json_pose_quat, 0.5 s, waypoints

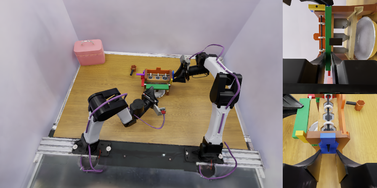R 428 -147 127, -2 94 -34, 100 2 0, 34. L 334 -14 120, 80 -60 0, 0 0 -100, 12. Camera -171 36 843, 54 2 -84, 6 -100 2
{"right": {"position": [0.428, -0.147, 0.127], "rotation": [0.410, -0.574, -0.583, -0.402], "gripper": 0.034}, "left": {"position": [0.334, -0.014, 0.120], "rotation": [0.315, -0.315, 0.631, -0.635], "gripper": 0.012}}

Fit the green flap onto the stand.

{"right": {"gripper": 0.000}, "left": {"position": [0.341, -0.017, 0.118], "rotation": [0.309, -0.315, 0.634, -0.635], "gripper": 0.000}}
